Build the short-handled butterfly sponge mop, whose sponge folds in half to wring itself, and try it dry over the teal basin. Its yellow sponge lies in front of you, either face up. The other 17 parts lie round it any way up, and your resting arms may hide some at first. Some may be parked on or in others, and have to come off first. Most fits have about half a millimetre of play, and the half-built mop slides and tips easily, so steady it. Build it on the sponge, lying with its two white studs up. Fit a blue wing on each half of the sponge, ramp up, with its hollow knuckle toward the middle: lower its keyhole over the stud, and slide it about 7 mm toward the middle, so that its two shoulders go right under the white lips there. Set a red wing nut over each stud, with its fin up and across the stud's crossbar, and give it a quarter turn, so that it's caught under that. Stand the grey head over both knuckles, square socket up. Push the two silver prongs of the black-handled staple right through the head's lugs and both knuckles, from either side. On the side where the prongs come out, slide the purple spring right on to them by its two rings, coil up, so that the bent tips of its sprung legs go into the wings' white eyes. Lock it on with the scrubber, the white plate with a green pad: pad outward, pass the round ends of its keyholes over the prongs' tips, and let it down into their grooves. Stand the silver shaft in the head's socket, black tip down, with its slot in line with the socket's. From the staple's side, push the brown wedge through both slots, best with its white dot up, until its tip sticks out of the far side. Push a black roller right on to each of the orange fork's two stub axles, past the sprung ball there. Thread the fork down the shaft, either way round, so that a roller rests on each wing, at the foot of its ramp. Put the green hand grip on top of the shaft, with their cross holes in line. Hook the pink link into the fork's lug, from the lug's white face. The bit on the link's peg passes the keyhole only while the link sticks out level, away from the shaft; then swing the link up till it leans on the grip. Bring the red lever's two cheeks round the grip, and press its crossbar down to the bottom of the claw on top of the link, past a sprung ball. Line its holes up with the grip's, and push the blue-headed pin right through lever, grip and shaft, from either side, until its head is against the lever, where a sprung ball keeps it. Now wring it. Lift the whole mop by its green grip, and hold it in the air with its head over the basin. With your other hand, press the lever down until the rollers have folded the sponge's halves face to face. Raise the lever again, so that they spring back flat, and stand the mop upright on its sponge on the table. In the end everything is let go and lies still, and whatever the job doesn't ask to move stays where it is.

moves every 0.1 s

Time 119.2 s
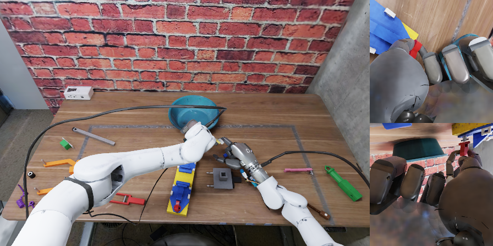C549 R533703392416538539482547414038e589660275 L504709400451587501511505599010e445629319

L500504499
L500503499
L500503499
L500503499
L500502499
L500502499
L500502499
L500502499
L500502499
L500502499
hold
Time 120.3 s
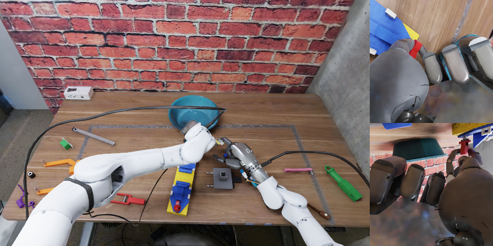C549 R533703392416538539482547414038e589660275 L503710400451587501511506599010e445629319

hold
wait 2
L500500500500500500514
L500500500500500500510
L500500500500500500506
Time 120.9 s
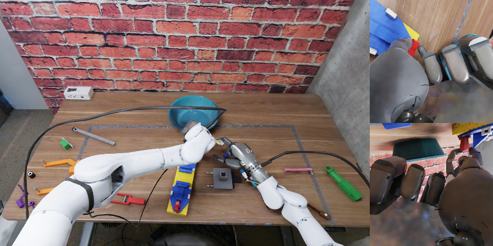C549 R533703392416538539482547414038e589660275 L503710400451587501511505599015e445630319

hold
hold
hold
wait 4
R490494493501496496461 L502486500
